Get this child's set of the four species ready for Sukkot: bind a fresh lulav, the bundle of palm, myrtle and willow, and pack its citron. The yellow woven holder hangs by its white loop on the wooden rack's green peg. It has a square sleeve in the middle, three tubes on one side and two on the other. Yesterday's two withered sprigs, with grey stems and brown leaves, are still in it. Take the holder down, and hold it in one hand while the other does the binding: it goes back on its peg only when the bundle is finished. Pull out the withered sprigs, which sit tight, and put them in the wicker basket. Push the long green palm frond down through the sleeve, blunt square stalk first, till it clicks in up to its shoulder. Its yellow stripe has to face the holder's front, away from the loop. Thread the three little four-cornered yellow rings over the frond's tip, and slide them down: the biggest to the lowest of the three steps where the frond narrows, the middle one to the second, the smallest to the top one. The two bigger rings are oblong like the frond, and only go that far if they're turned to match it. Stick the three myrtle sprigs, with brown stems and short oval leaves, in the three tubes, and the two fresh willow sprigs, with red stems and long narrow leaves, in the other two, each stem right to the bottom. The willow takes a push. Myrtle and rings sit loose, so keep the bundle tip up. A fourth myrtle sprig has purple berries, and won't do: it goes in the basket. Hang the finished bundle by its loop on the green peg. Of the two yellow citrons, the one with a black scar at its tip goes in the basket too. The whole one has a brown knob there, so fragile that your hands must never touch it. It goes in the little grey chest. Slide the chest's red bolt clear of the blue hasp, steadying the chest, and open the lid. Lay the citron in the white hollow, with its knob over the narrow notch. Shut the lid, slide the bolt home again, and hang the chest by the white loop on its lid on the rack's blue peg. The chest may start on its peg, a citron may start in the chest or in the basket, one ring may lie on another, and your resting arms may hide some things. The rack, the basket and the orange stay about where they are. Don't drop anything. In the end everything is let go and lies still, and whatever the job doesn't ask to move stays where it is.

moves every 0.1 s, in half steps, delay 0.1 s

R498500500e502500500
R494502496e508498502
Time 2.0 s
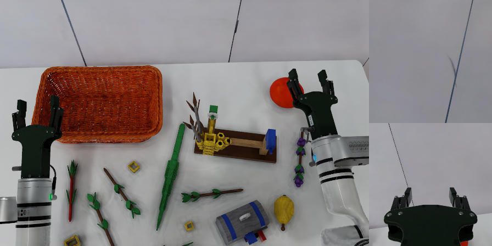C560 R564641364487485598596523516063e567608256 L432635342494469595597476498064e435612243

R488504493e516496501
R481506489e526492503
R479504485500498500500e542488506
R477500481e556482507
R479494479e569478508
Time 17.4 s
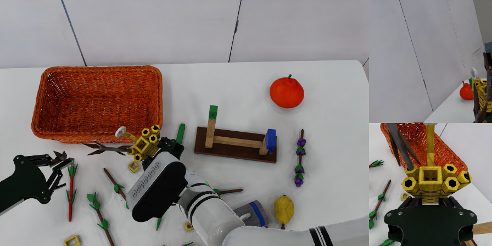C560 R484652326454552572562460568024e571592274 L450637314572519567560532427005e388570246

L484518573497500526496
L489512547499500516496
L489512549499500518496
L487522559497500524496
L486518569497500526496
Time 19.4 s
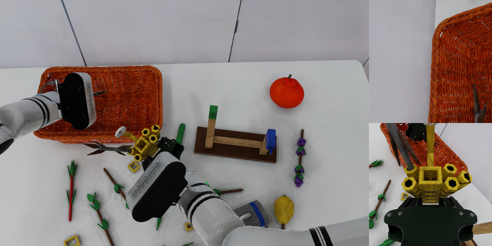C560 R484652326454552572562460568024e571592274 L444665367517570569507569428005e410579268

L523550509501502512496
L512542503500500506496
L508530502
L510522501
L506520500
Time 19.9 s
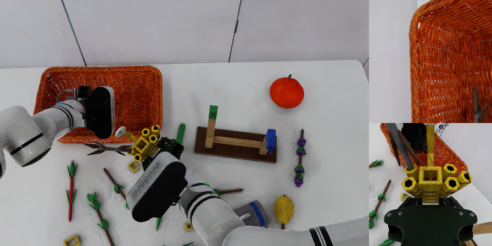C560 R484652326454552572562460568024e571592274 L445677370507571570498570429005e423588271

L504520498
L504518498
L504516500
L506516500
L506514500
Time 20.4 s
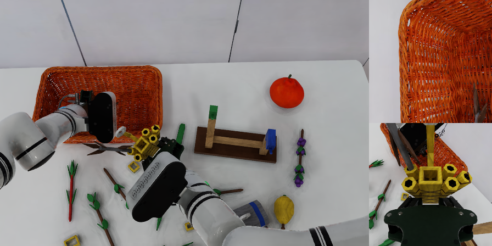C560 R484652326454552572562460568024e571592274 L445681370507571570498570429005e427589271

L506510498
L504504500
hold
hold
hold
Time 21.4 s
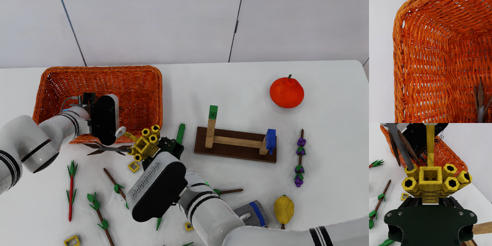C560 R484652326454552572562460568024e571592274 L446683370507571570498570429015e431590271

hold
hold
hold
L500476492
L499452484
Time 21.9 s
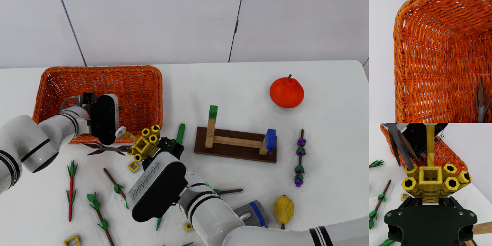C560 R484652326454552572562460568024e571592274 L447682369508571570499570428016e429589271

L479430485500502506500
L471430482
L479412479500498498500
L482402471498500492500
L478416471491502480500
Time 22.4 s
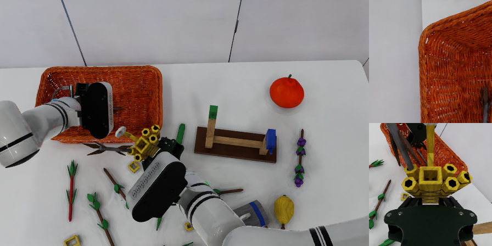C560 R484652326454552572562460568024e571592274 L448667365509572569498569428016e413583268

L477434473487504473500
L481446475486504467500
L489452481488502467500
L490464493493498476500
L491466488489498473500
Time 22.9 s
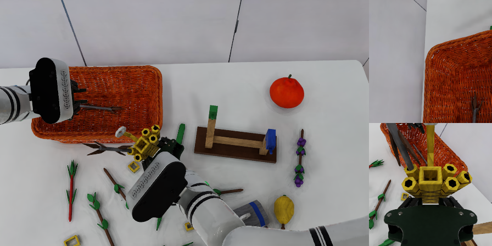C560 R484652326454552572562460568024e571592274 L446651356530574560508560421016e399565265

L495468476484502467500
L496472462482500461500
L503478452482502461500
L507476448484500461500
L511472447486498461500
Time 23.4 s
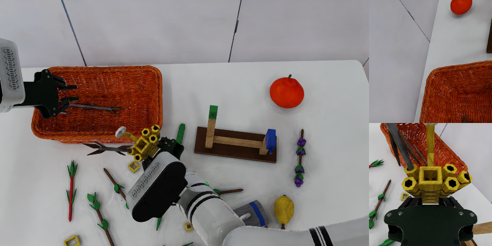C560 R484652326454552572562460568024e571592274 L445642350553568551521547414016e394570257

L513472441488498463500
L515472437488496463500
L520476431490494464500
L520478431494492466500
L511488451495492478500
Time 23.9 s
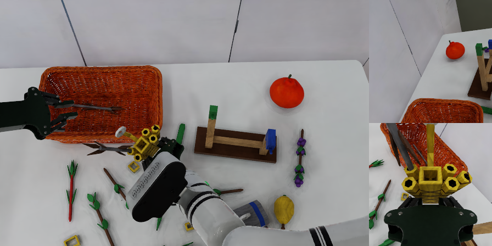C560 R484652326454552572562460568024e571592274 L449634336570554547535532412016e390575246

L513490451495490478500
L521480445497488474500
L515488445497490476500
L515486447497490476500
L521482439497488474500
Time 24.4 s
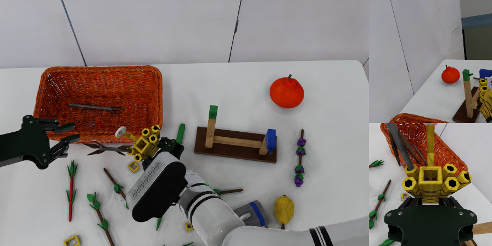C560 R484652326454552572562460568024e571592274 L454630322576540551547520414016e387580230

L519488443497490478500
L518490455497490480500
L520488463497490480500
L520490467497492482500
L513492475499492486500
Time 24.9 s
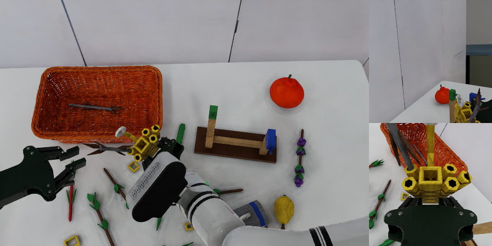C560 R484652326454552572562460568024e571592274 L459627309578527556556509418016e390585213

L514496493500496492500
L516502507
L517502511
L516502507
L514500507
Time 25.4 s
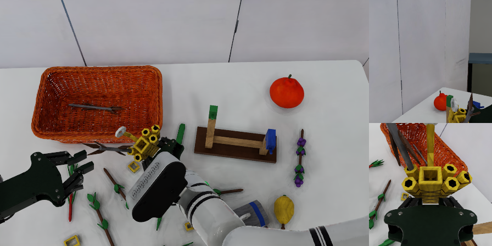C560 R484652326454552572562460568024e571592274 L463626308578523558559504419016e393588210

L514502507500498498500
L514502507
L510502503
L504498502
hold
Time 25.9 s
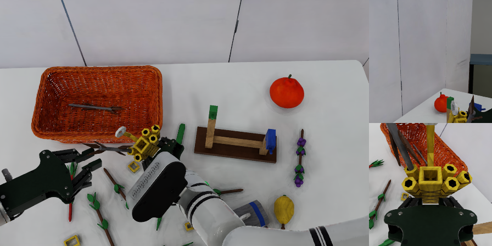C560 R484652326454552572562460568024e571592274 L466627309578522559560504420016e394589211

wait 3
L513502509
L521504515
L525502515
L515502509
L512500507502502500500
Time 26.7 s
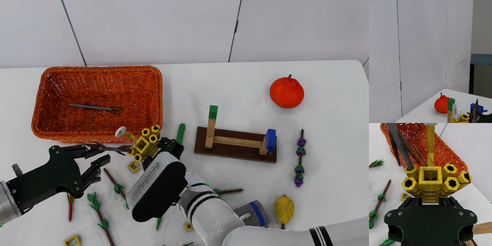C560 R484652326454552572562460568024e571592274 L469627311578522559560504420016e394591213

L510502507
L513504509
L511504509
L511502509
L508504508
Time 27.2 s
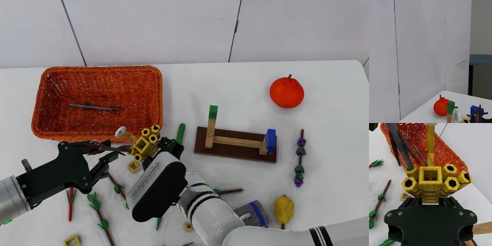C560 R484652326454552572562460568024e571592274 L472628313578522558559505419016e395592215

L506502504500498500483
L502502502500498500483
L500500500500500498492
L500502500500500498495
L500500500500500500495
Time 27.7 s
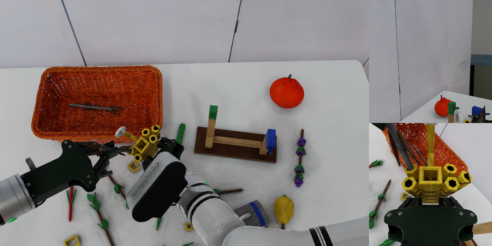C560 R484652326454552572562460568024e571592274 L473628314578521559559505420005e395593216

L500500500500500500495
hold
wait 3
L494486494
L485470489
L481462485
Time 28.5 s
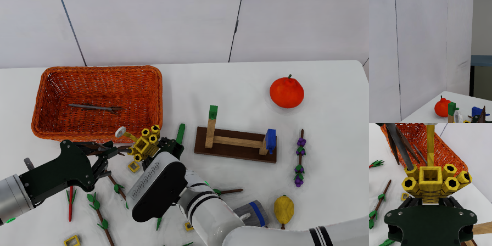C560 R483652326454552572562460568024e571592274 L472626313578521559560504420005e395592215

L481462483
L479460483
L477460481
L468476492503504512495
L458494500505510524495
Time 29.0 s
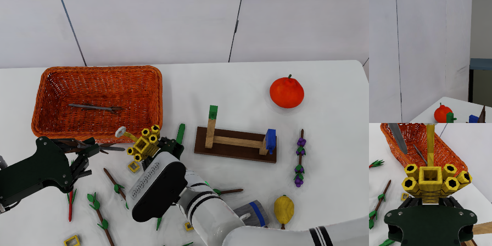C560 R483652326454552572562460568024e571592274 L467617310578521559559505419005e390584212

L455514512508514532495
L459528518508514536495
L461532524508516538495
L461532524508516538495
L461532524510516538495
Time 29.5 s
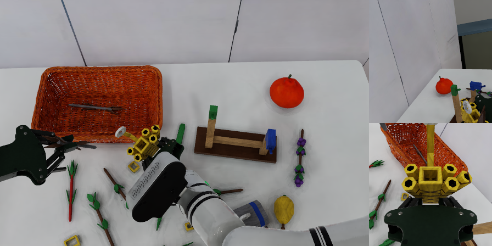C560 R483652326454552572562460568024e571592274 L458621313577538552547523415005e385576218

L463532522510516538495
L463532524508516538495
L465532526510516538495
L468532532510516536495
L468532534510514536495
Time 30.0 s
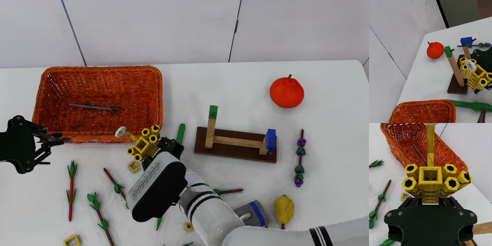C560 R483652326454552572562460568024e571592274 L448630319567559545521542412005e383568231

L472532536510516536495
L474534537512516537495
L478534541512516535495
L480532543512516535495
L485534547512516535495
